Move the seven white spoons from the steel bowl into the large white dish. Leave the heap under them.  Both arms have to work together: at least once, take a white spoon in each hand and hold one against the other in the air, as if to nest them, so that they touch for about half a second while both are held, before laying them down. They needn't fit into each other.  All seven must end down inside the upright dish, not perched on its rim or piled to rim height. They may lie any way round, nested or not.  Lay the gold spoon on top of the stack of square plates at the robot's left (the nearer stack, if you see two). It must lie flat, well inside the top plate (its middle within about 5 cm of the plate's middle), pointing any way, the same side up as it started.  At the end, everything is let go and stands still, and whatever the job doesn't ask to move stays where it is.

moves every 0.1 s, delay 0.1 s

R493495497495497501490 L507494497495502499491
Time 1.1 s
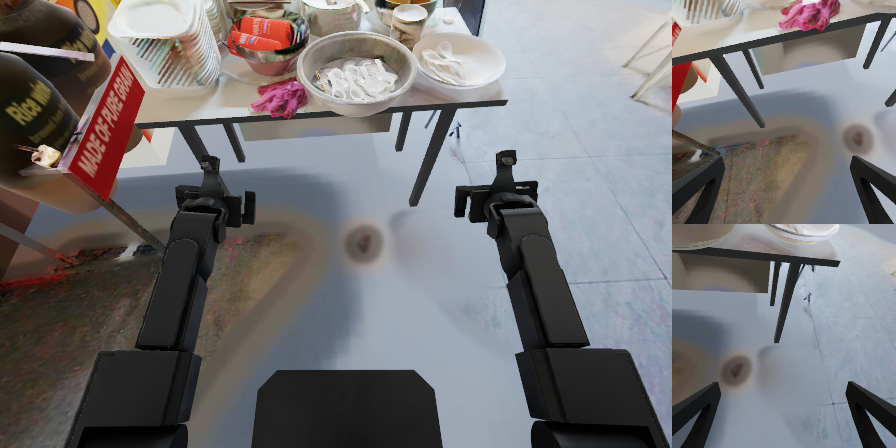C559 R579627352512553584599483496099e582602235 L439629351492555583599515499099e432602234

R486492494489495502490 L514489495490504498491
R476477493486491504476 L524474495487508497476
R469469493483488505483 L529467495484510496483
R469461496483488504472 L528457499485510497473
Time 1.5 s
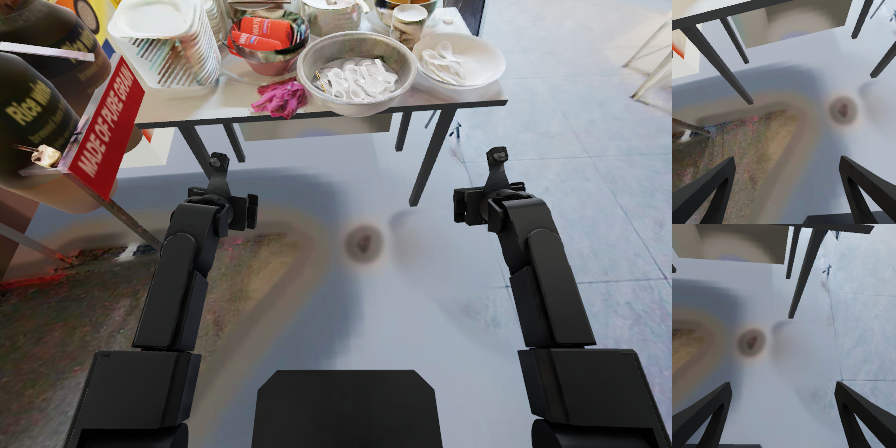C559 R570625346500574567599491510071e582602238 L448628344502575566599508487070e432602237

R469461497483488504483 L526456499485510497484
R470467496484490502482 L526462498486508498477
R473472496485493500493 L524467498486506500488
R476479496488496500495 L523474499489504500486
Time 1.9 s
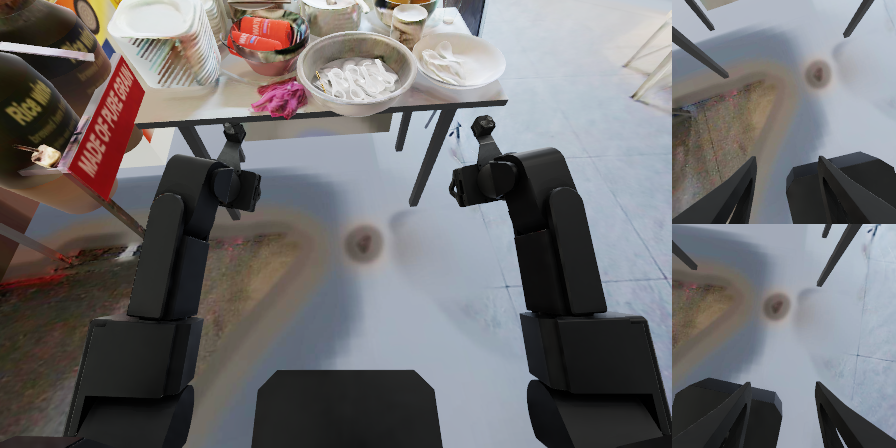C559 R560614342491589544597499524045e586598250 L456616341509590543597502476039e429598249

R477482499491498499500e557462542 L525477502492502500494
R479486497491498498500e584439554 L523482499491501501490e417438560
R499488494490496488500e585422562 L501484497492505513494e413420568
R500488495491497490500 L494482500493503511491
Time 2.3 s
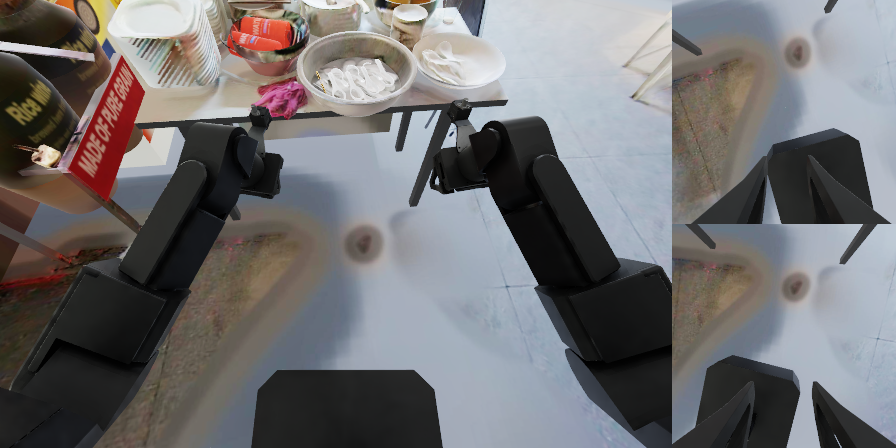C559 R552608340489595530597504522045e598585265 L465610339510595529597497477027e417585266

R488488496492496493500 L509483499493503506495
R486496494494497498500e508467530 L513491497496503503500e493467530
R500498499500497495500e506482513 L497494502500502504500
R510500501 L490496504
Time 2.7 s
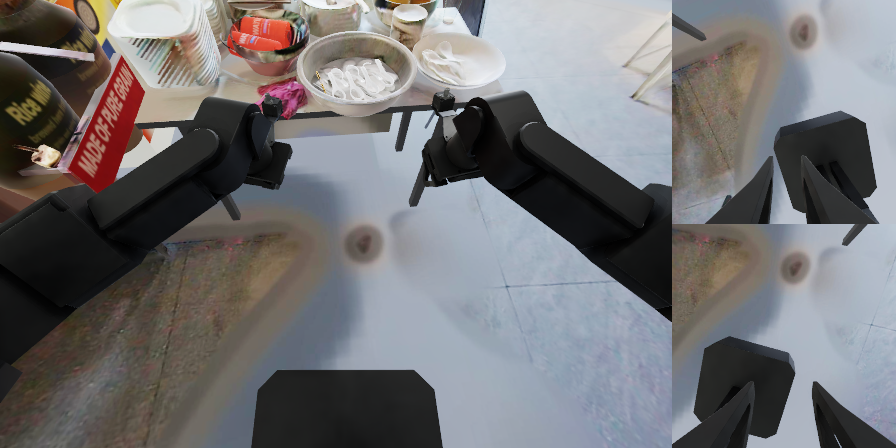C559 R547604340492597524596502527045e608569280 L469605339507597523597499474021e406568281

R504503498 L493499502
R502502499 L496499501
R503502499 L495500501
R503502499 L496499501
R503502499 L495499501
R502502499 L496499501
R503502499 L496499502
R503502499 L496499502
R503501499 L496499501
R503501500 L496499501
R503501500 L496499501
R503502499 L496500501 B505500499
R503502499 L496499502 B510500499
R503502499 L496499502 B515500500
R503501500 L496499501 B519500500
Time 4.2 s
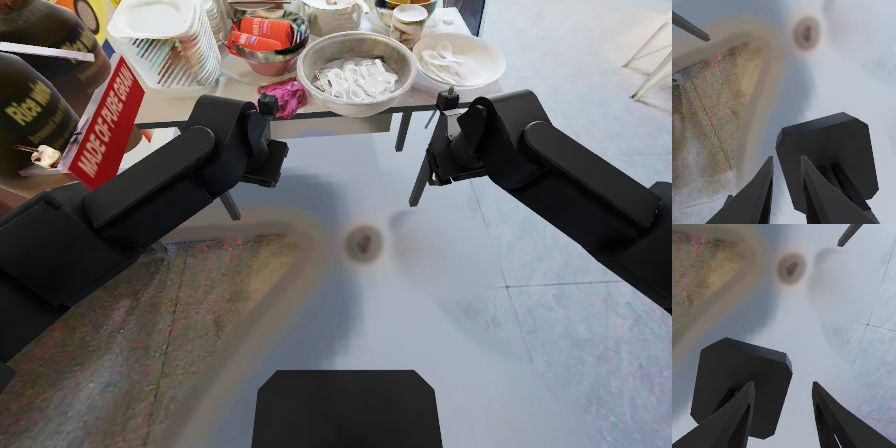C560 R547608337492597524596501526045e609572277 L468609337507597523596500474021e405571279

R503501500 L496499501 B521500500
R503502499 L496499502 B521500500
R503502499 L496500501 B521500500
R503501500 L496499502 B521500500
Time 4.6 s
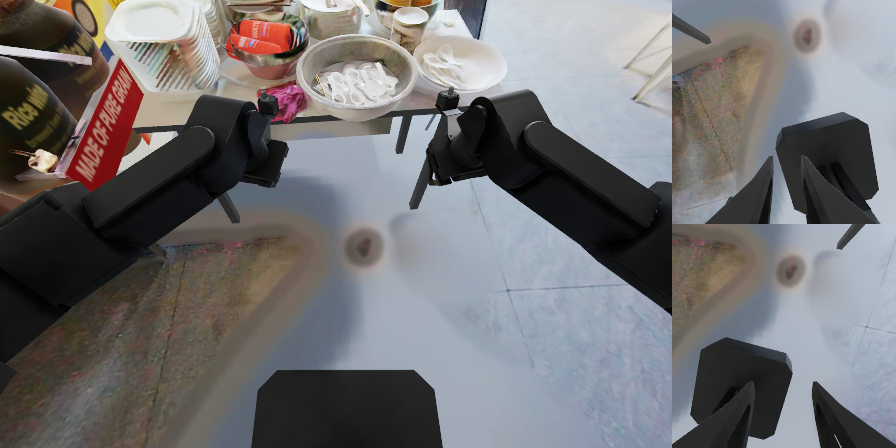C560 R548609337492597524596501528045e612572278 L470610336506597523597500475021e408572277

R503501500 L496499501 B521500500
R503502499 L496499502 B521500500
R503502499 L496499502 B521500500
R503501499 L496499502 B521500500
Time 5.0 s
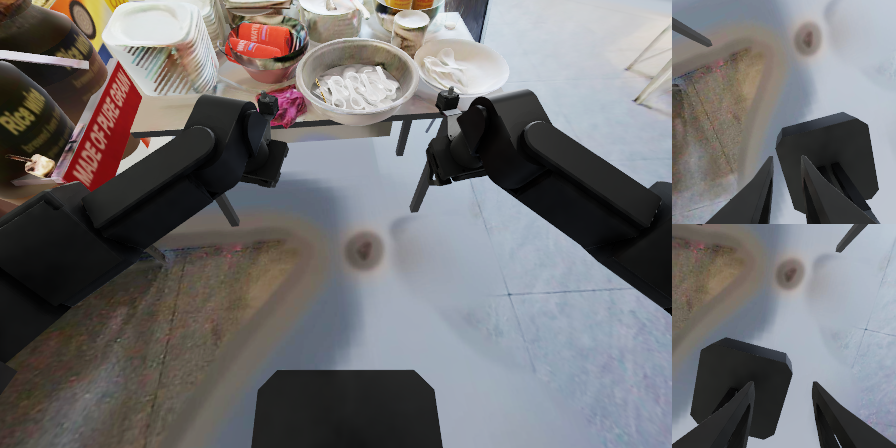C560 R548608336492597524596501527045e610572276 L470609335506597523597500474021e407571277

R503501500 L496499501 B521500500
R503501500 L496499501 B522499500
R503502499 L496499501 B522499500
R503502499 L497499502 B522500500
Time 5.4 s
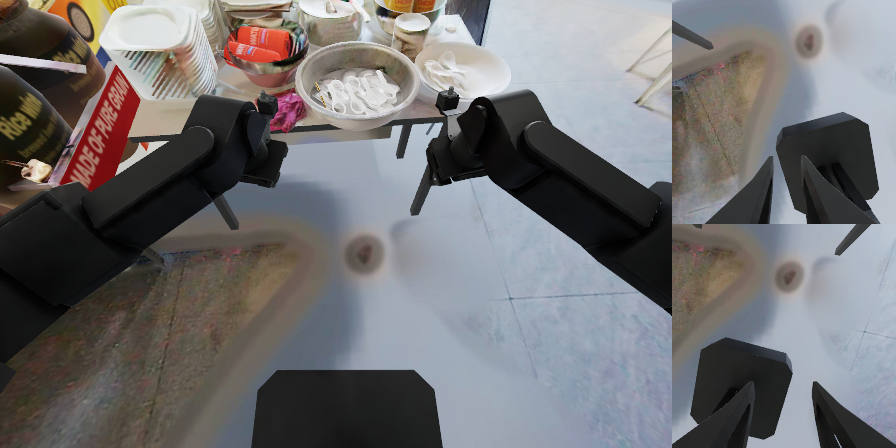C559 R547609338492597524596501527045e610572278 L468610336506597523597500475021e406572278

R503502499 L497499502 B521500500
R503501500 L498499501 B521499500
R503501500 L498499501 B521499500
R503501500 L498499501 B521499500
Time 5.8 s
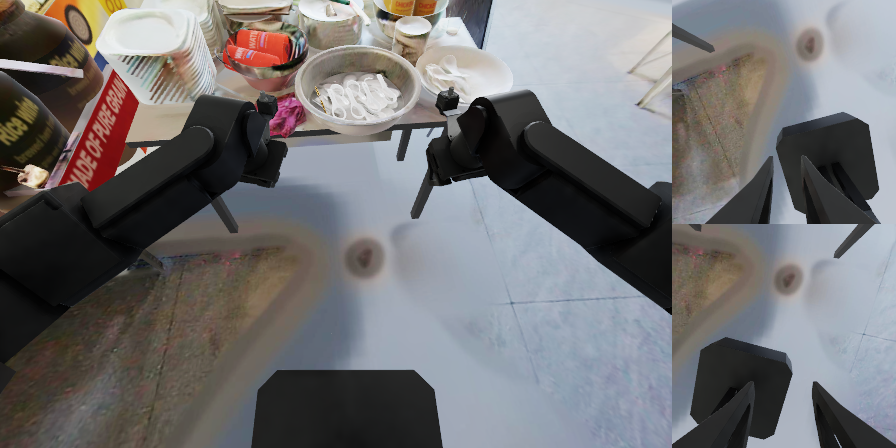C559 R548607339492597524596501527045e611570280 L469608338506597523597500475021e407570280

R503501500 L498499501 B521499500
R502501500 L498499501 B521499500
R502501500 L498499501 B521499500
L498499501 B521499500
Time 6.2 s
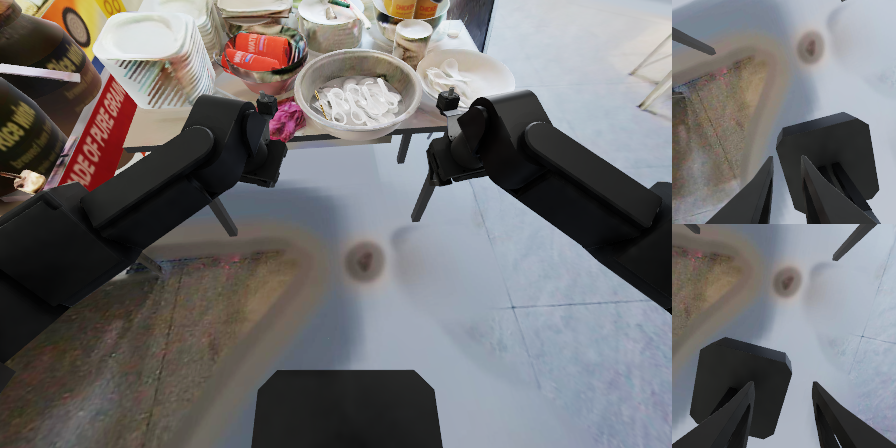C559 R542606342492597523596501529045e605569283 L463607340506597523597500476021e401569281

L499499501 B522499500
B522499500
B522499500
B521499500
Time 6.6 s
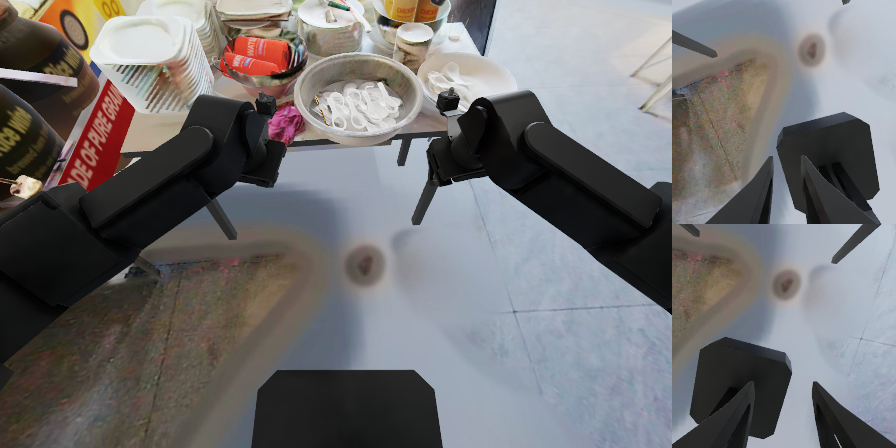C560 R550608338493597524596501527045e612571278 L470609337506597523597500475021e408571279

B521499500
B521499500
B521499500
B521499500
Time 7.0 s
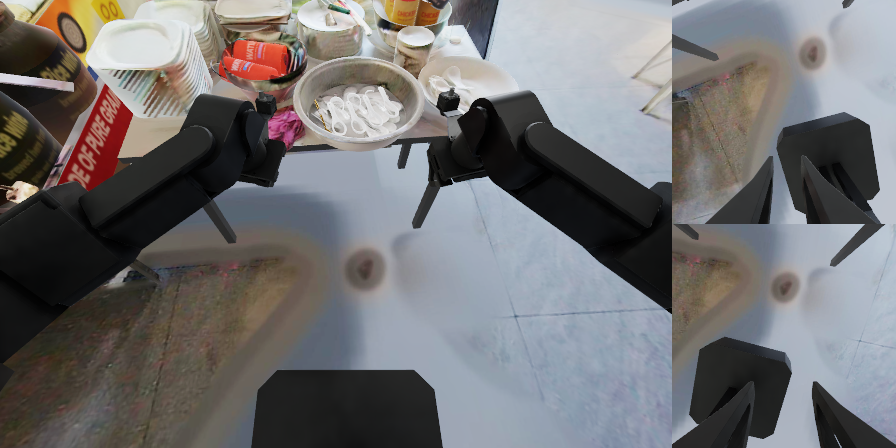C560 R547607337493597523596501528045e610571278 L467608336506597523597500476021e405570277

B521499500
B521499500
B521499500
B521499500
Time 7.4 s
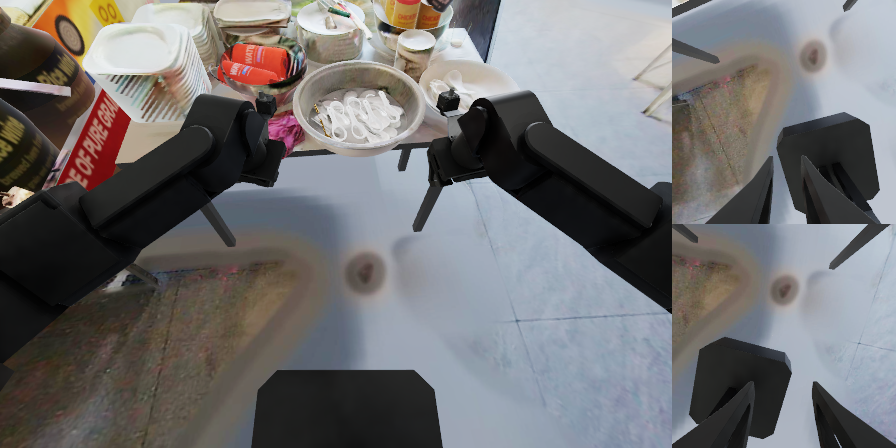C559 R548607338493597524596501527045e611570278 L468608337506597523597500475021e406570278

B521499500
B521499500
B522499500
B522499500
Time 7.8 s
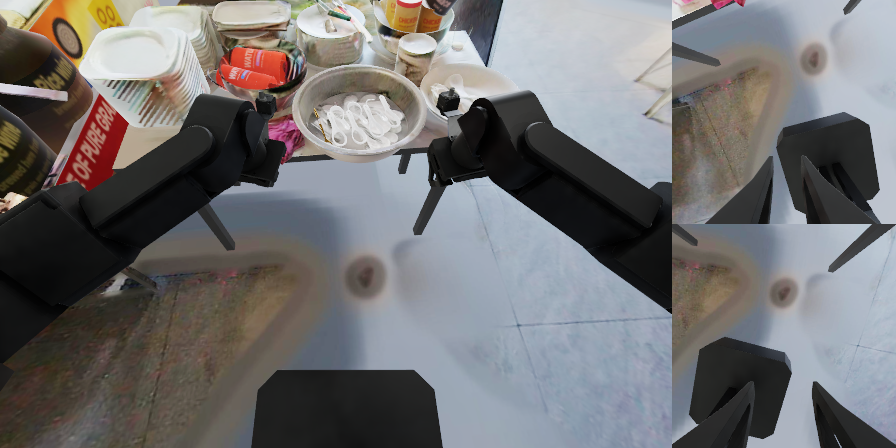C560 R543608334493597524597501526045e604571273 L463609334506597523597500474021e400571276

B522499500
B522499500
B521499500
B521498500
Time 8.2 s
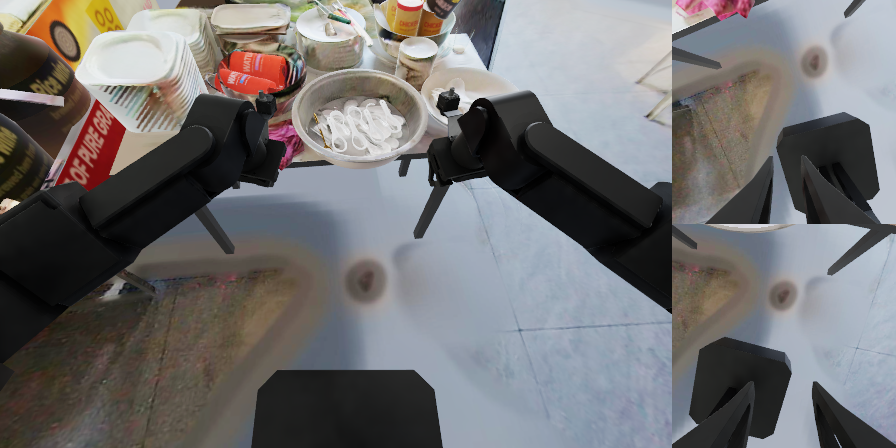C560 R548610339493597524596501527045e611573279 L468611339506597523597500475021e406573280

B521498500
B521498500
B521499500
B521499500
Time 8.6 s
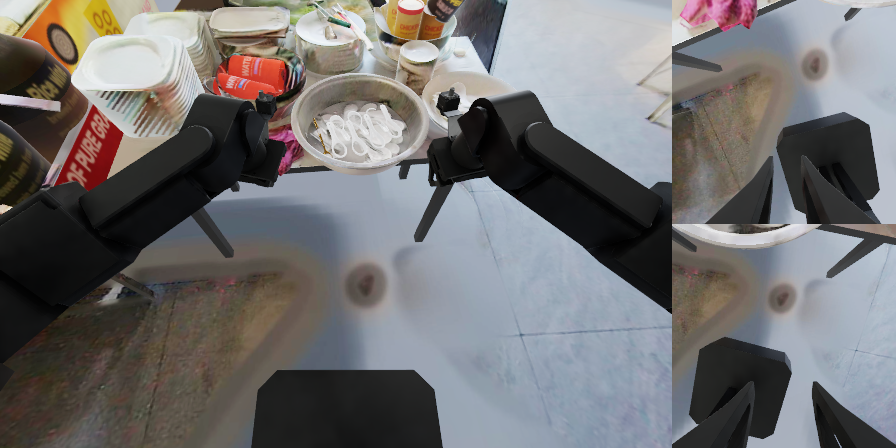C560 R547608334493597524596501526045e609571274 L467608334506597523597500474021e405571276

B521499500
B521499500
B521499500
B521499500
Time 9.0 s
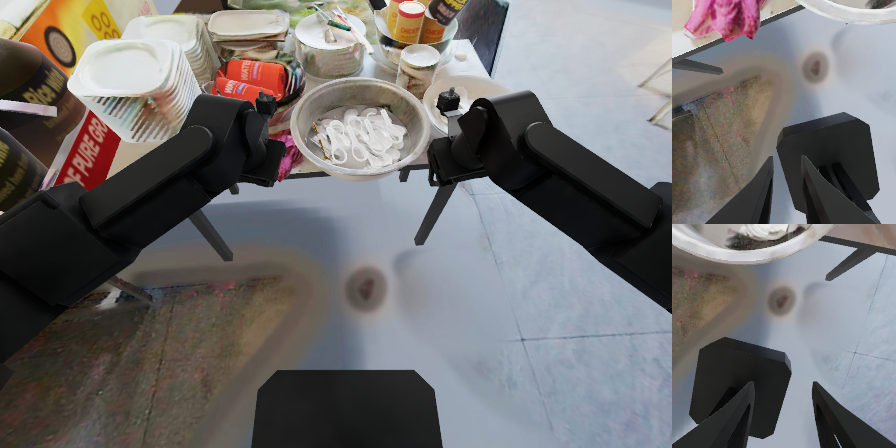C561 R550609334493597524597501526045e611572273 L470610334506597523596500474021e407572277

B521499500
B521499500
B521499500
B522499500
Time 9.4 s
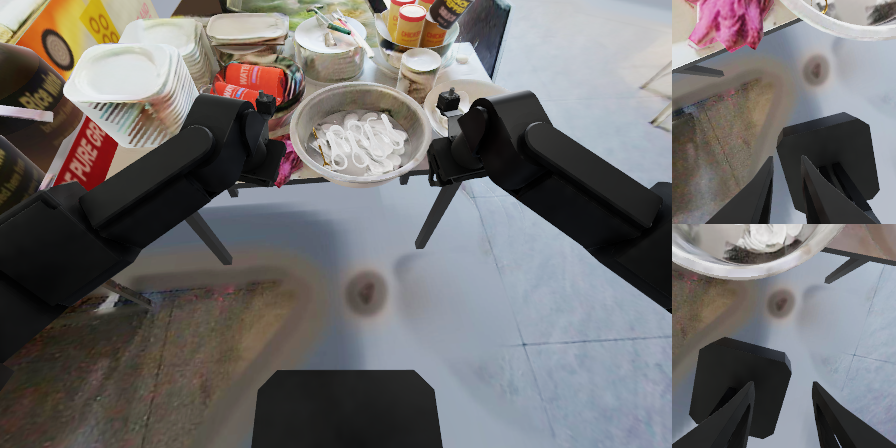C560 R546610337493597524597501526045e608573277 L466611337506597523597500474021e404573280

B522499500
B522499500
B521499500
B521499500
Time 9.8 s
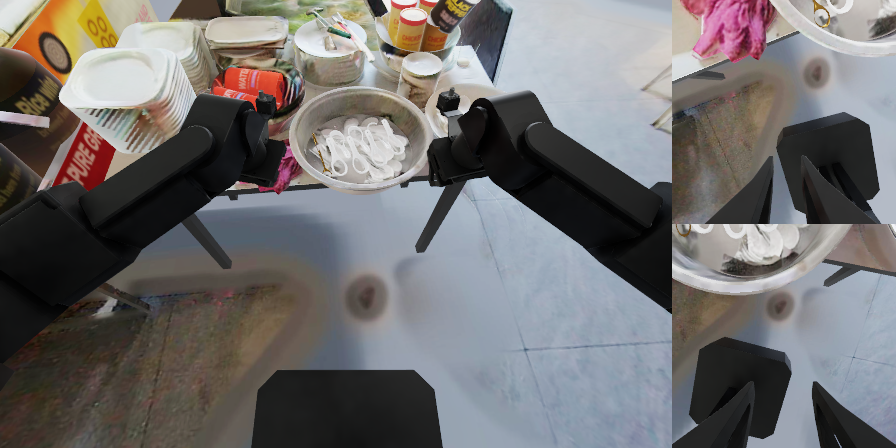C561 R548611334493597524596501526045e610574274 L468611334506597523597500474021e406573276

B521499500
B521499500
B521498500
B521498500
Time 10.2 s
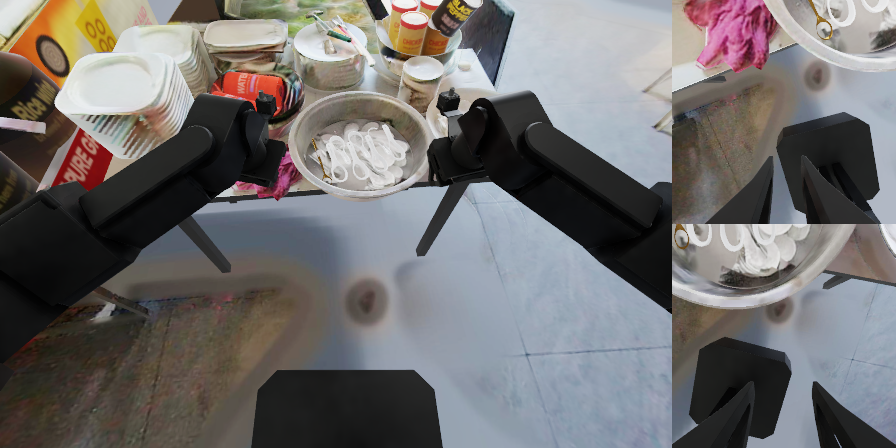C560 R551611339493597524597501526045e613574279 L471611339506597523597500474021e409573281

B521498500
B521499500
B521499500
B521499500
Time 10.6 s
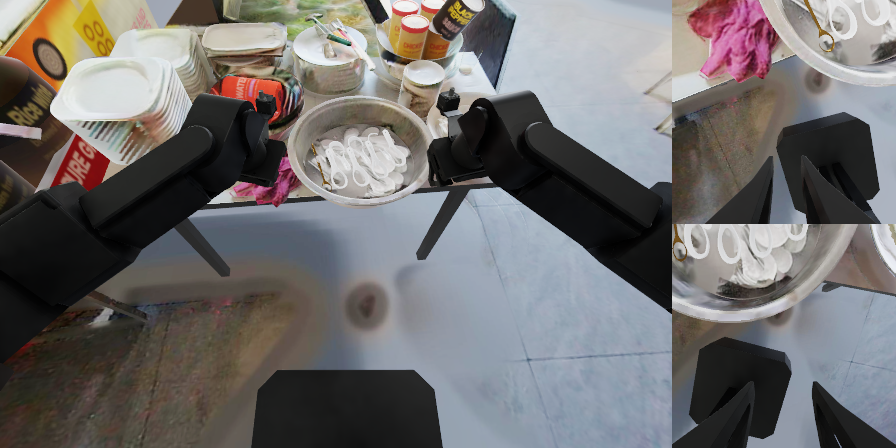C560 R550607335493597524596501526045e612570274 L470608334506597523597500474021e408570276

B522499500
B522499500
B522499500
B521499500
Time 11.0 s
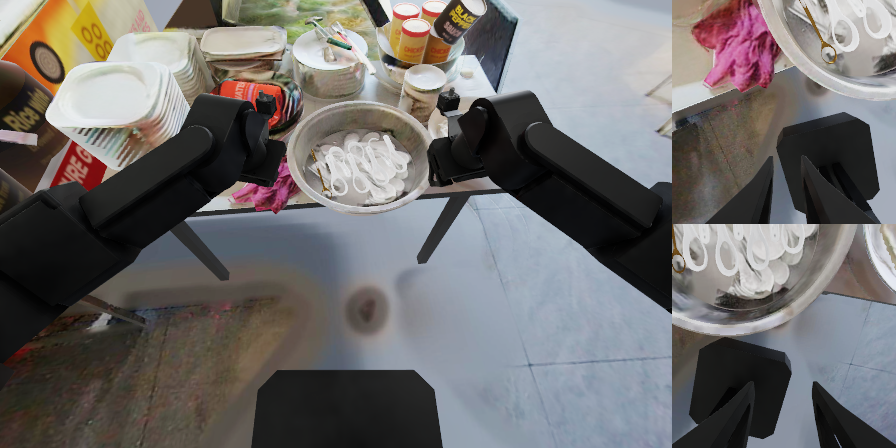C561 R548609336493597524596501526045e610572276 L468609336506597523597500474021e405571278

B521499500
B521499500
B521499500
B521499500
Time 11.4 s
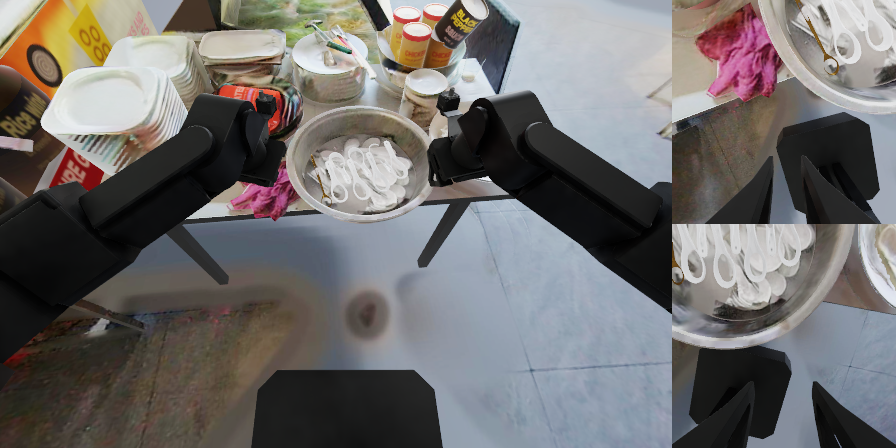C559 R547606339493597524596501527045e609569279 L467607339506597523597500475021e405569281

B521499500
B521499500
B521499500
B521499500
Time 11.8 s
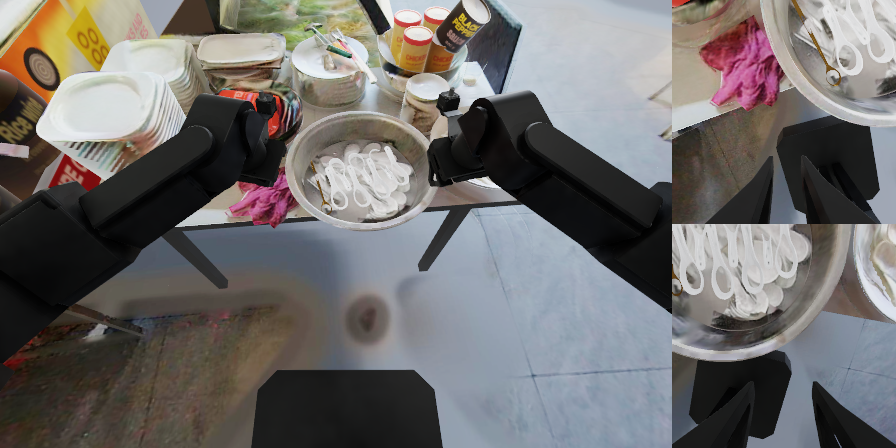C559 R544610338493597524596501527045e606573278 L464611337506597523597500475021e402573279

B522498500
B522498500
B522498500
B521499500
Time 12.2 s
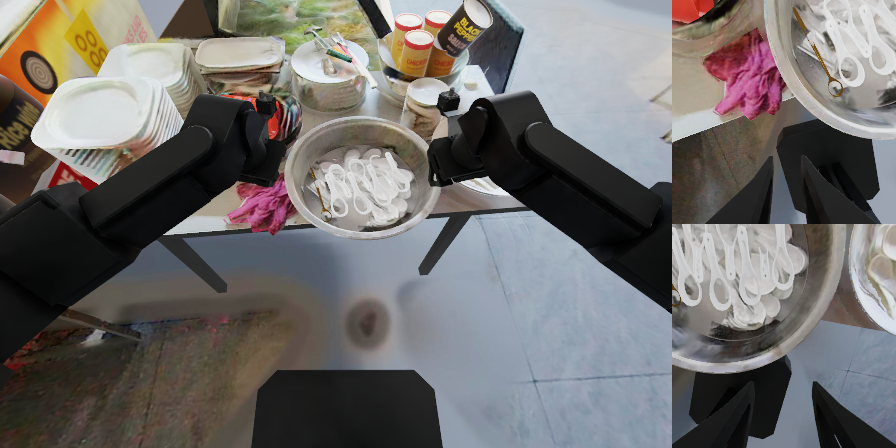C560 R552612338493597523596501528045e615575279 L472612336506597523597500476021e410574277

B521499500
B521499500
B521499500
B521499500
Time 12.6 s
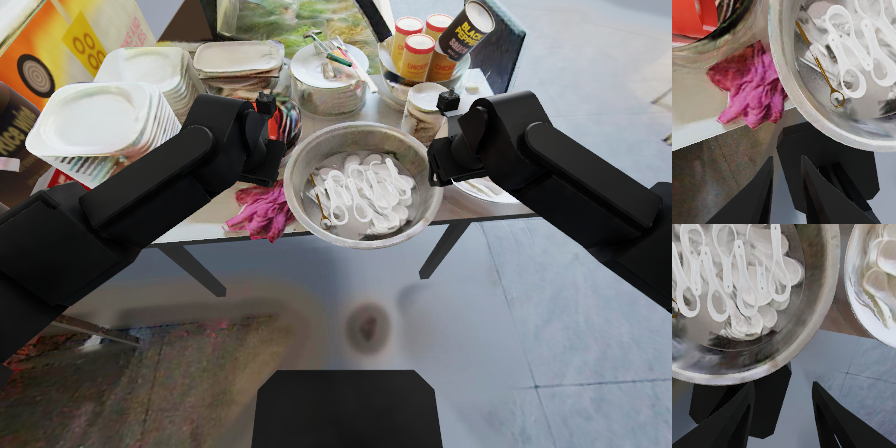C560 R548608338493597524596501527045e610571278 L468609337506597523597500475021e405571279

B521499500
B521499500
B521499500
B521499500
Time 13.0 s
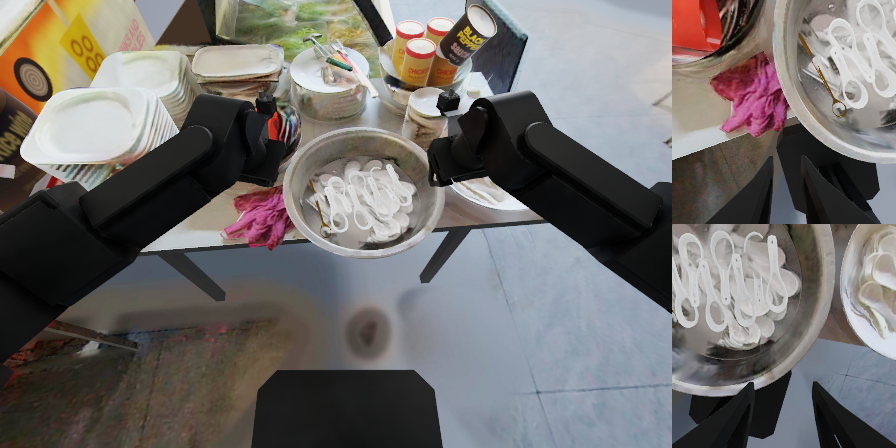C561 R545609333493597524596501527045e607572273 L465610332506597523597500475021e403572273

B522499500
B522499500
B522499500
B521499500
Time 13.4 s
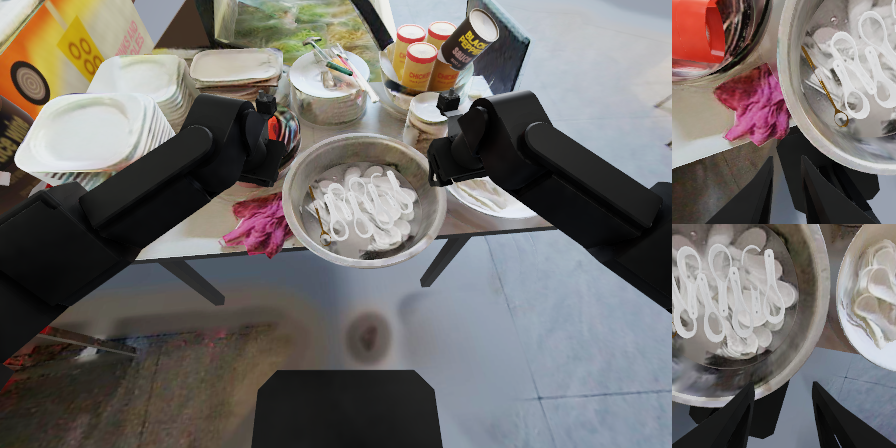C561 R548608335493597524597501526045e609571274 L468609335506597523596500474021e405571278

B521499500
B521498500
B521498500
B521498500
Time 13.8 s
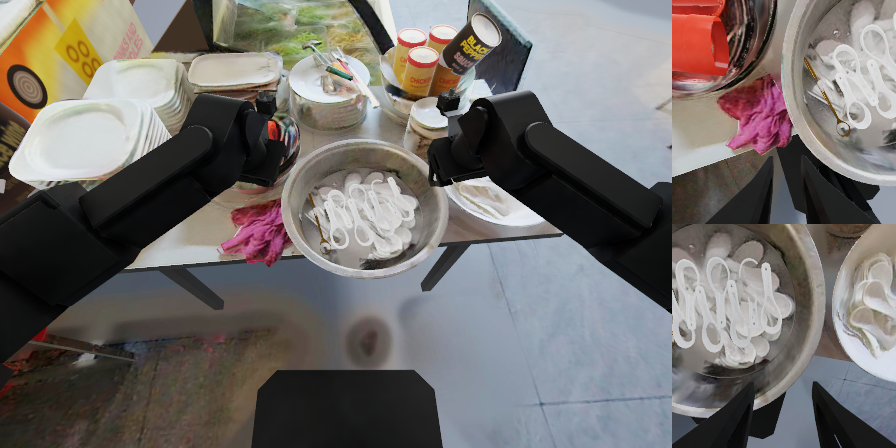C560 R548609336493597524596501526045e610572276 L468609336506597523597500474021e405571278

B521499500
B521499500
B521499500
B522499500
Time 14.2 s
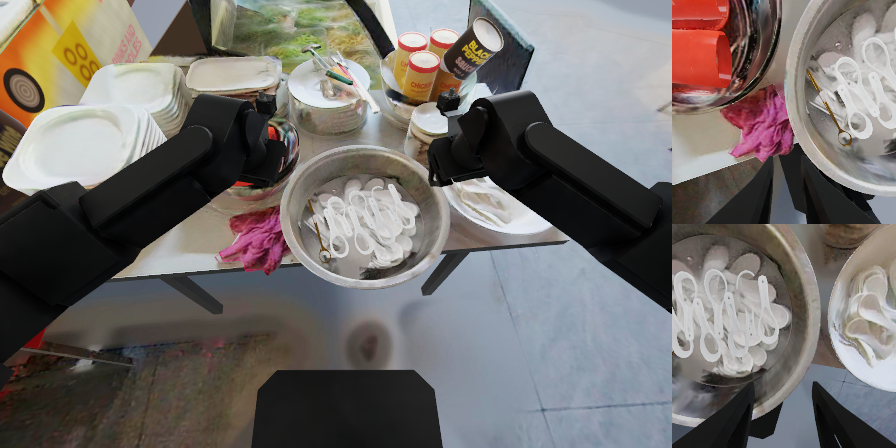C560 R545608338493597524596501527045e607571278 L465609337506597523597500475021e403571278

B522499500
B522499500
B521499500
B521499500
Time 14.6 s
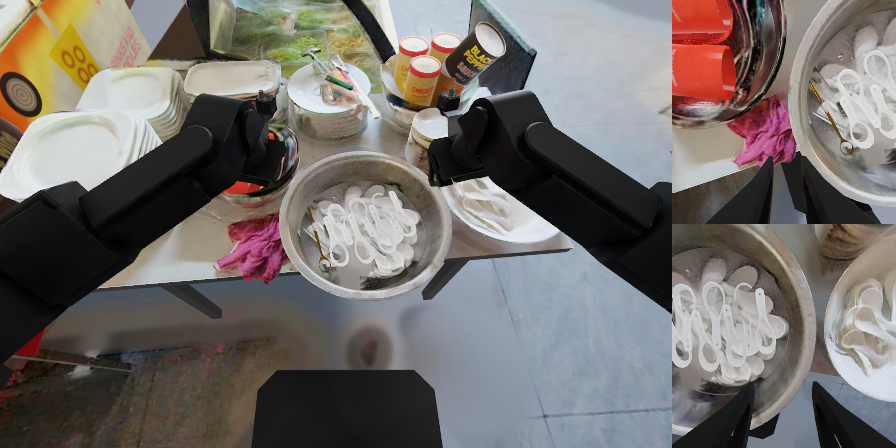C560 R545612336493597524597501526045e607575276 L465612337506597523597500474021e402574279

B521499500
B521499500
B521499500
B521499500
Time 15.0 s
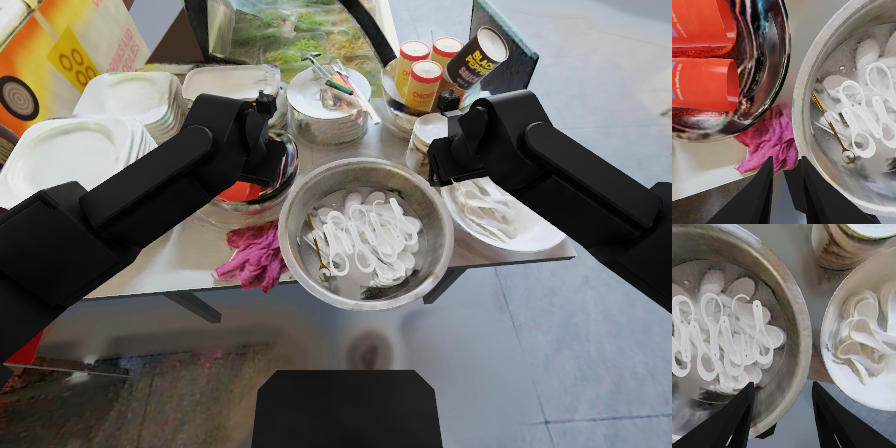C560 R547608337493597524597501526045e609571277 L467609337506597523597500474021e404571279

B521499500
B521499500
B521499500
B522498500
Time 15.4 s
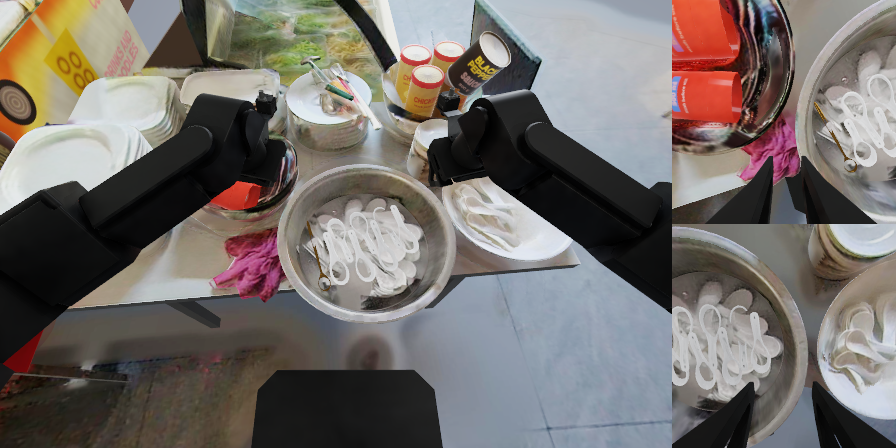C560 R548607337493597524596501526045e610570277 L468608337506597523597500474021e406570279

B522498500
B522498500
B517499500
B511499500
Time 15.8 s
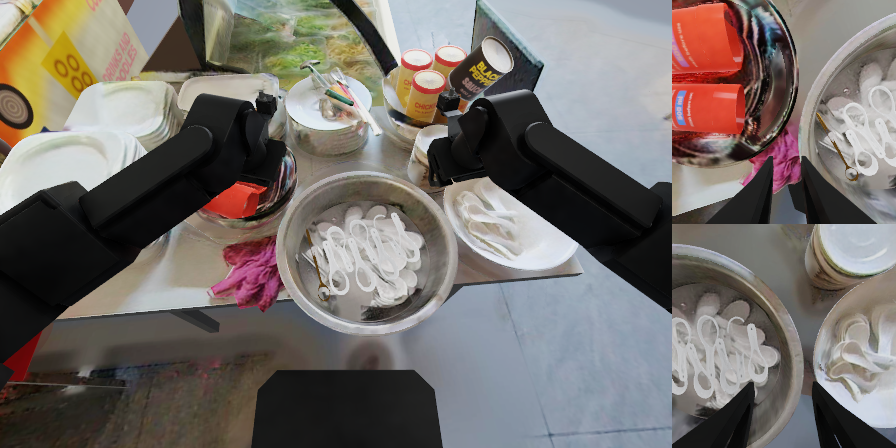C560 R548609337493597524596501527045e610572277 L468610336506597523597500475021e406572277

B506499500
hold
hold
hold
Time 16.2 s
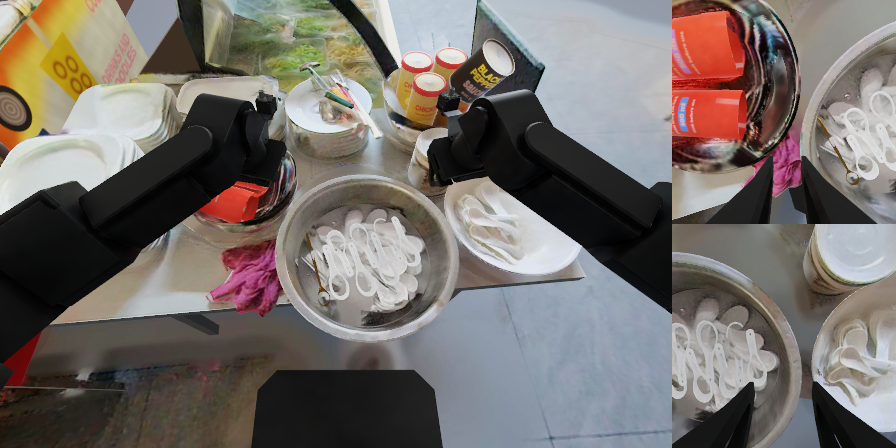C560 R549604340493597524596501527045e611568280 L469605339506597523597500475021e408568280

R490508501505499502500 L508505491504495500500
R481515503510497504500 L516509481508490500500
R468533498512495505500e488519492 L536519460511486498500
R458543496514494506500e481526490 L554531442512482497500e541532501
R463549494506494503500 L566540435508484496500e556503539
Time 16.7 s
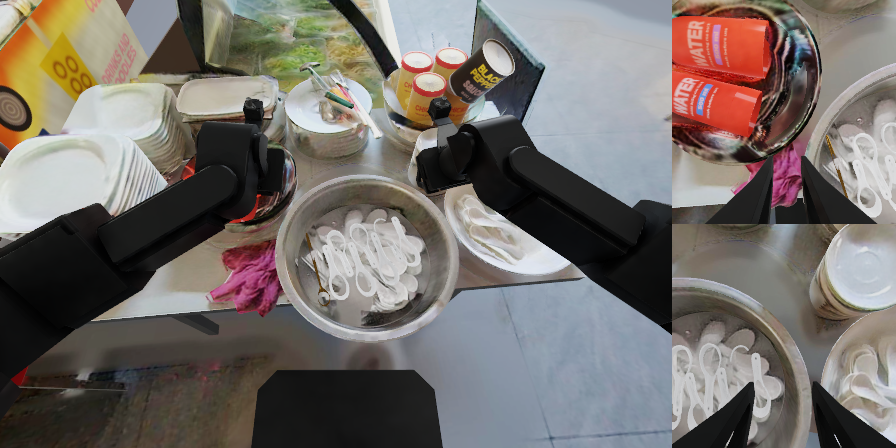C560 R540612344485588545595500532045e609573278 L473609331494591542600503508021e414574279

R475554493499497501500 L558543444508489496500
R490534499 L533521476507496498500
R497516497497500499500 L518523477495497496500
R498503499 L503507493
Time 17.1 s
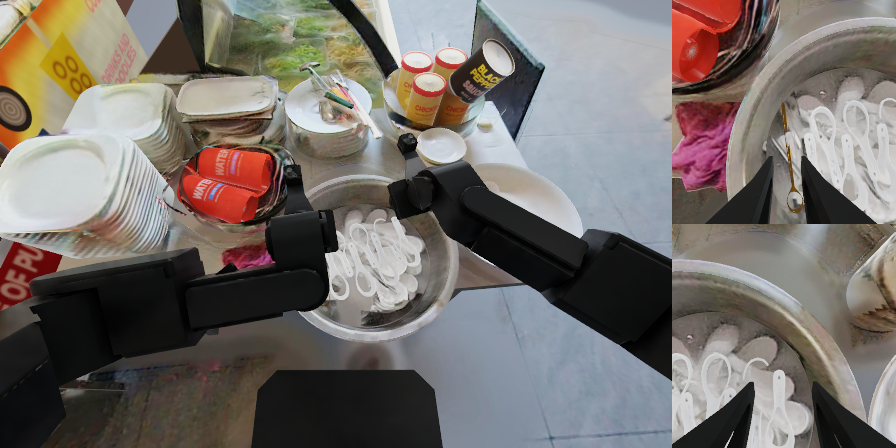C560 R535625342484588544594501534045e603578276 L487620316493588547599499516021e427581281

R497501499 L502499502
R497501499 L502500500
R497501499 L502501500
R497501499 L502501500
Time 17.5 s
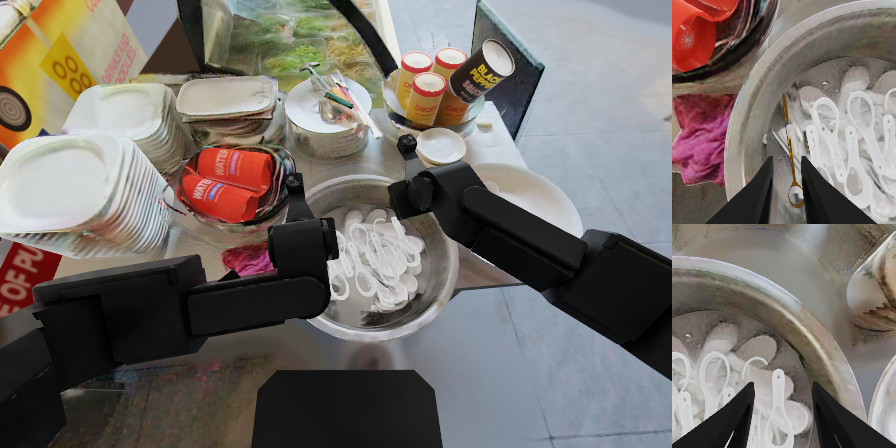C560 R534625342484589543594501534045e603578276 L487620317493588547599498517021e427582280

R497501499 L503501499
R497501499 L503501499
R497501499 L503501499
R498501500 L503501499
L503501499
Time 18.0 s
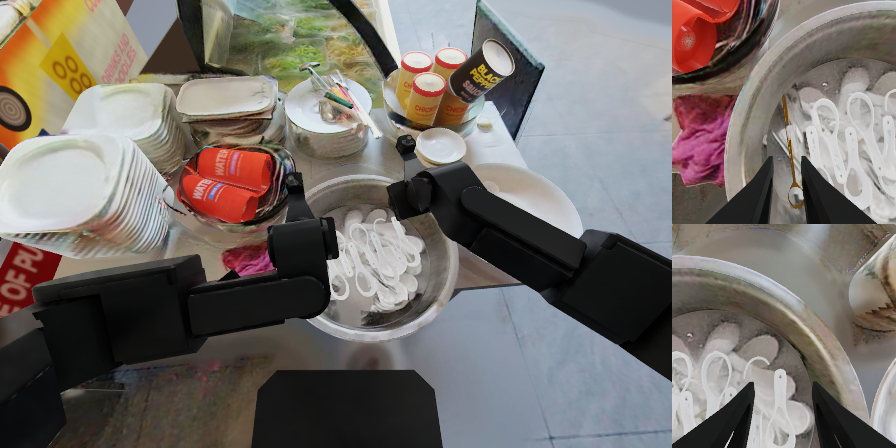C560 R534625342483589543594501535045e603579276 L487620317493588547599498517021e427582280

L503501499
L502501500
L502500500
L502500500
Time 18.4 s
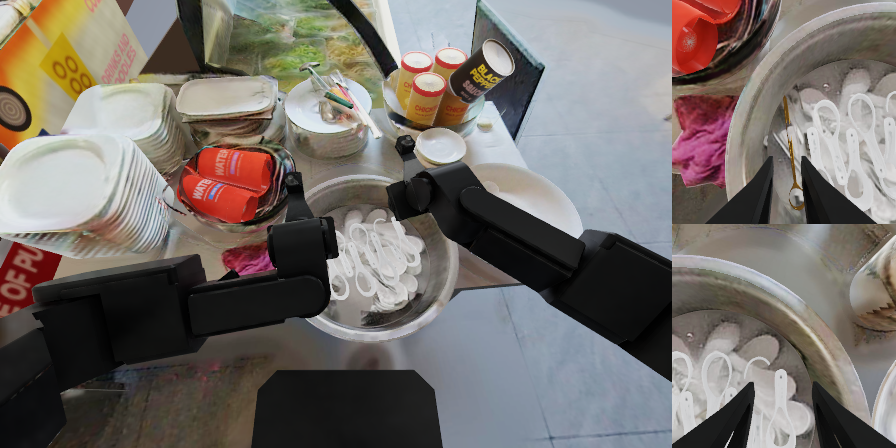C560 R534625342483589543594501535045e603579276 L487620317493588548599499517021e427582280

L503500499
L503500499
R500507500499500500500 L504510497499499501500
R499516500497500499500 L506520494499497503500
R500519499496501498500 L510535487498494505500e525529473
R500517499496501498500 L514546481496493505500e533536463
R501510499 L512544480495493504500
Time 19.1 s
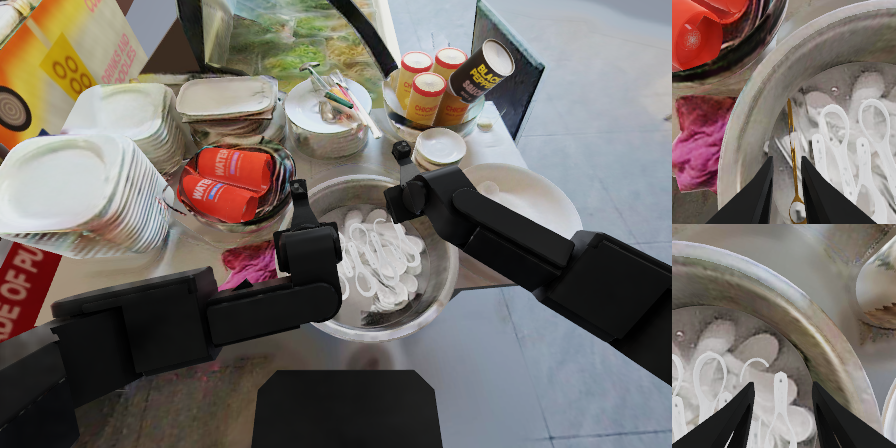C560 R533631342485591540594500535045e601579276 L488629316484586549597505524021e432588274

R501507499 L508532486496494503500
R500504499 L505515494498497502500e514513483
R500503499 L506506497e509509487
R499502498 L506504493498499498500
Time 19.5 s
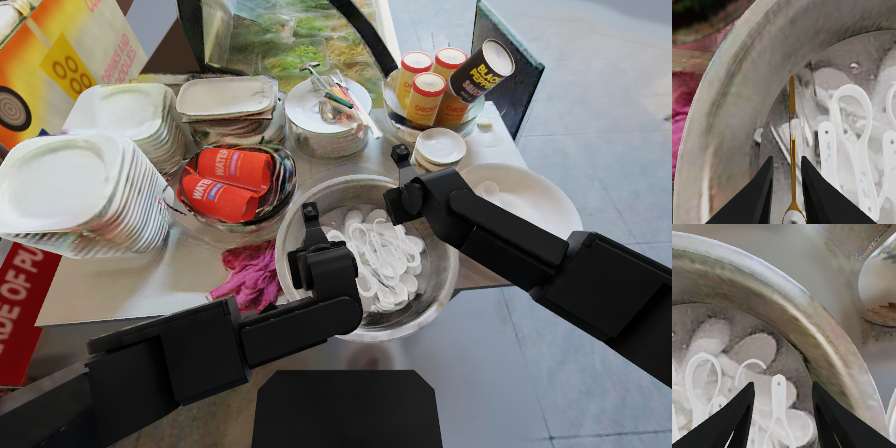C560 R534632342486591540594500534045e600580277 L489636314478586546595509529021e438594267

R499502498 L506504494
R499501498 L506502495
R499501498 L506503494
L506502495
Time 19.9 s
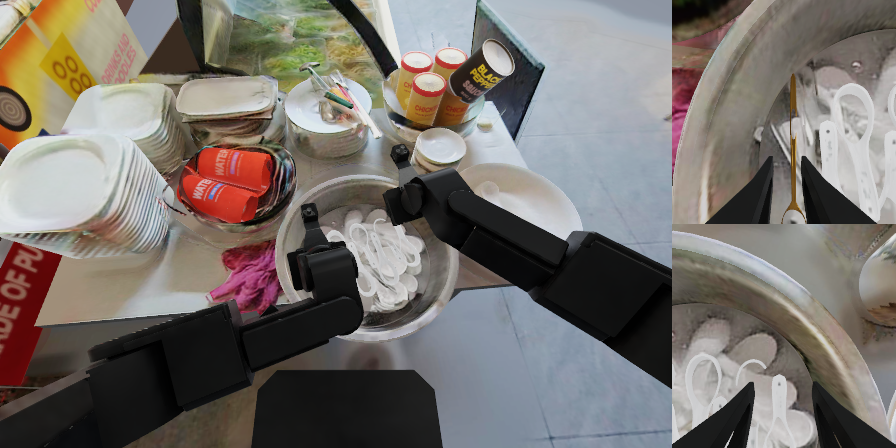C560 R534632342486591540594500534045e600580277 L489636314478586546595509529021e439595266

L506502494
R499501498 L507502494
L506502495
L506502495
L506502495
L506502495
R499508497 L508509492494500499500
R499515495 L509515489489499499500
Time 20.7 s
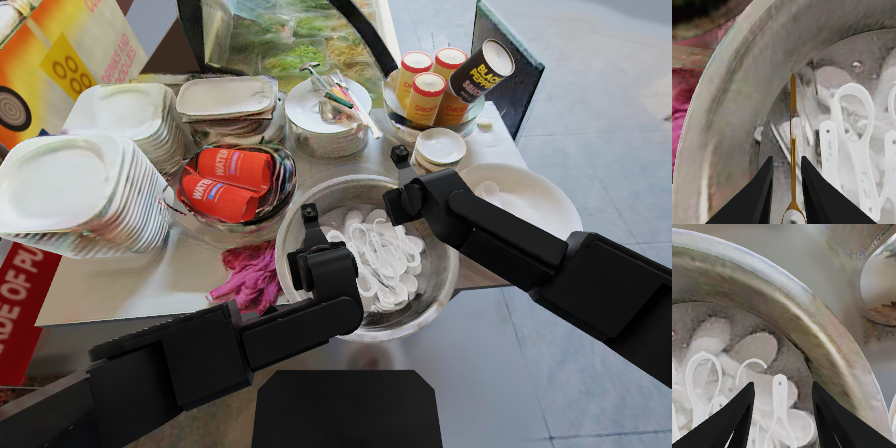C560 R534632342486591540594500534045e600580276 L489637314478587545595510529021e439595266

R500520495 L510521491486499499500e515510486
R501521496498500499500 L509521495486498498500e517511483
R503518499 L507522490487495496500
R503516501 L505521490488498498500
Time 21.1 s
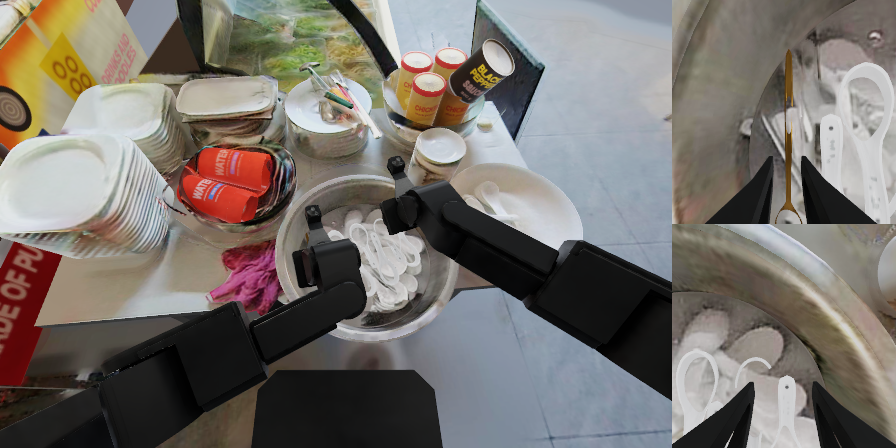C560 R533639341485591539594500535045e599582275 L491645311478594527595514529021e442597263

R503511500 L504511496494499499500
R503506500 L506505498e507504494
L505504497e506504494
L505505494
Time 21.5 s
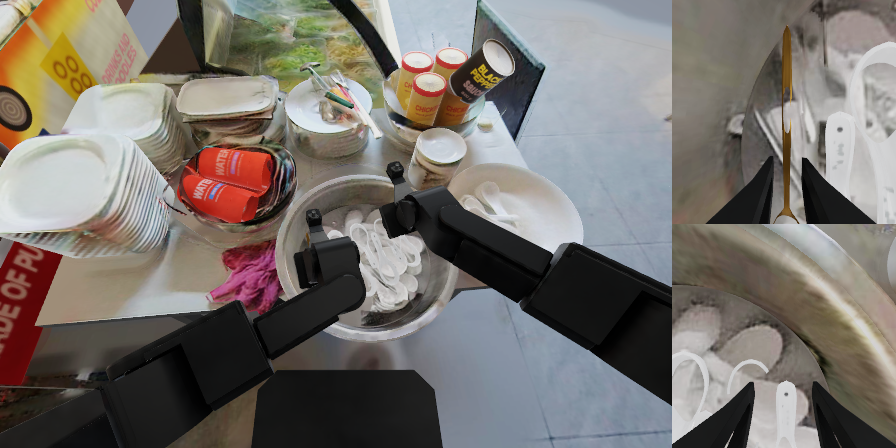C560 R533642340486591538594500535045e598583275 L491646312479595523595514529021e444598262

L505505493
L505505493
L505505493
L505505493
L505505493
L505505493
L504505493
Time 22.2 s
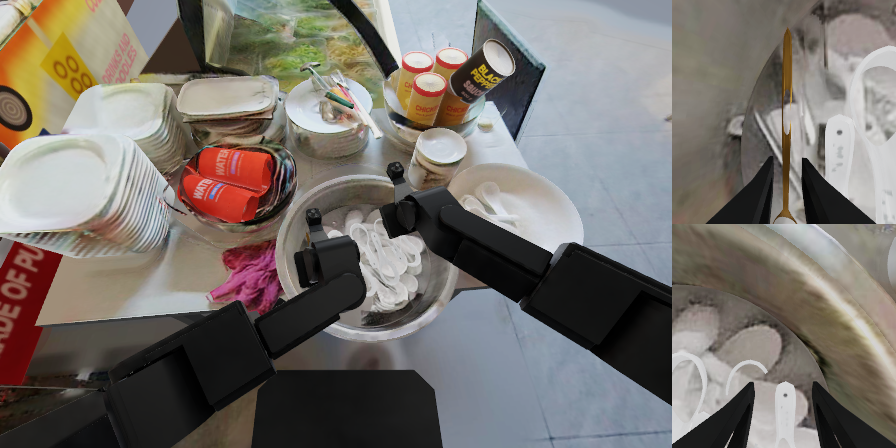C560 R533642341486591538594500535045e598583275 L491646312479595523595514529021e444598262

L504505493
L504505493
R500499500500500500460 L504504493498501499479
R500499500500500500460 L504504493498501499479
R500500500500500500468 L503504494498500499491
R500500500500500500486 L503503494
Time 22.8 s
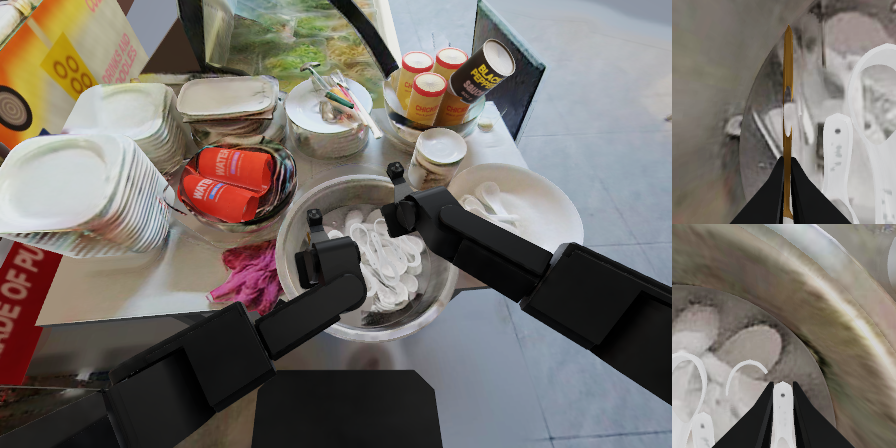C560 R533642341486591538594500535014e598583275 L491647312479595523595514529004e444598261

R500500500500500500486 L503503494
R500499500500500500486 L503503494
R507489503 L503490494502500501496
R514480505 L503477495505501502496
R513455507 L504455499512504503496e549529409
R512433510 L508445487511497496496e558523409
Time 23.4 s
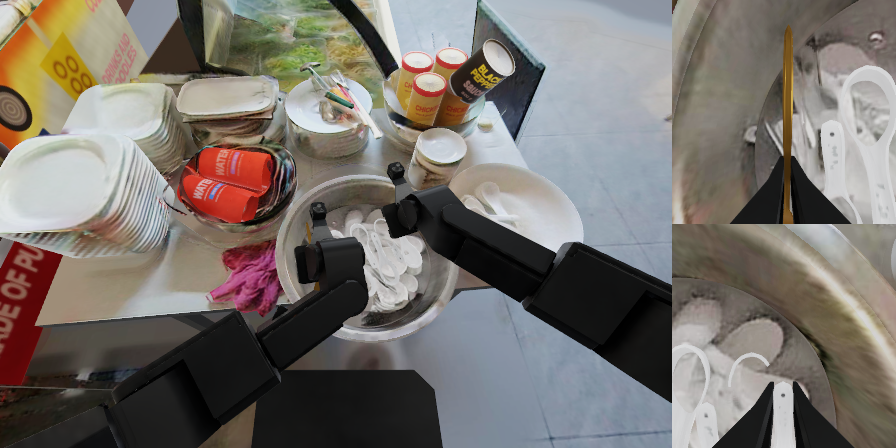C560 R535640339486593535594501535014e600581275 L489640314472590532595521524004e448601254

R517424513505503502490 L502433493514498495496
R527428512505505503490 L486425510518500500496
R554455511504510501490 L462433518515498499496e505500486
R570476512503514499490 L454448514509499497496
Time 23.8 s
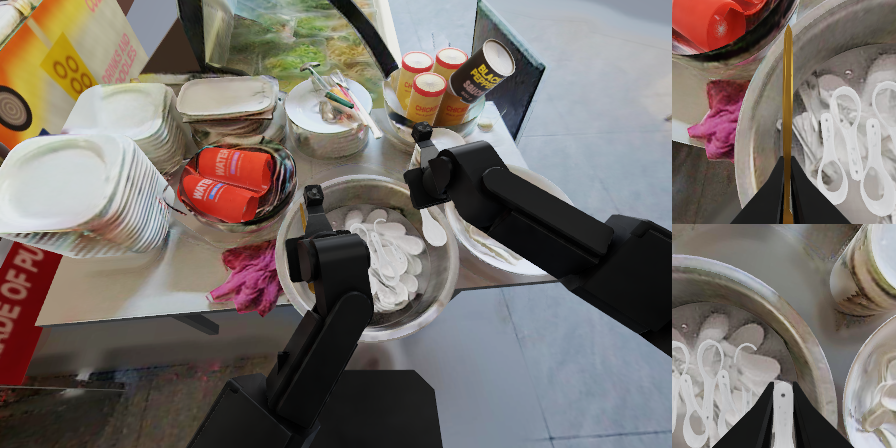C560 R546615343487592538596502528014e610573275 L485615313471583547595518526004e462606230

R576491510502516499490 L442461513505497497496
R576499507501516499490 L436464516505497499496
R578504506499517499490 L432466518505496499496
R579502508499518499490 L433463520505497499496
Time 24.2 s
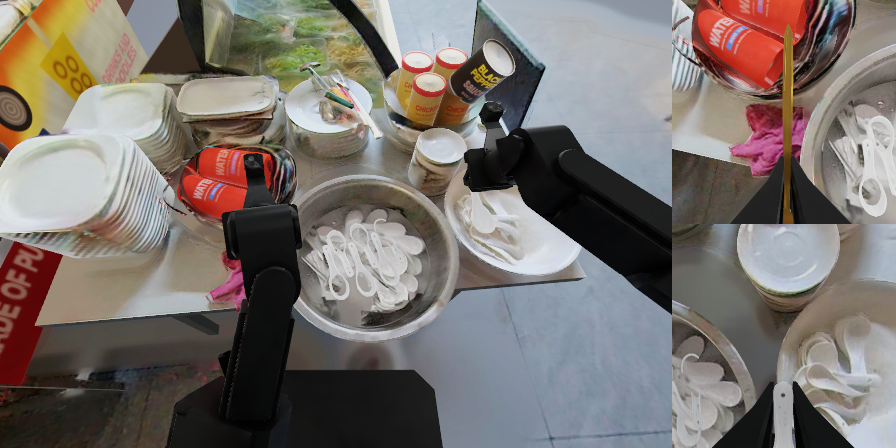C560 R569613346494591541599502511014e621567269 L466607316473584547595516525004e463606228

R580501509500518498490 L432461522505496500496
R580502507500517498490 L437464520505495497496
R577514505499516499490e510498482 L436471519505495498496
R575525505499516499490e504503486 L432475518505494499496e515487558
